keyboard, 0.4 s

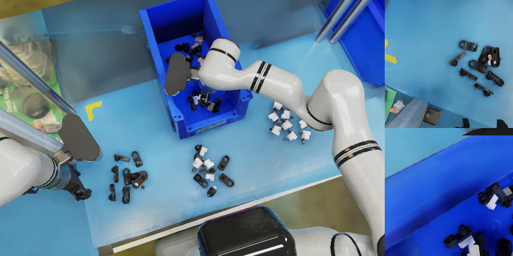R 35 871 350, -6 98 19, 20 -17 96, 43. L -261 758 80, 0 100 0, 59 0 -80, 44. Camera 908, 0 96 27, 100 0 0

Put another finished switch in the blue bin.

R> d10 r74 s37 k3 e6
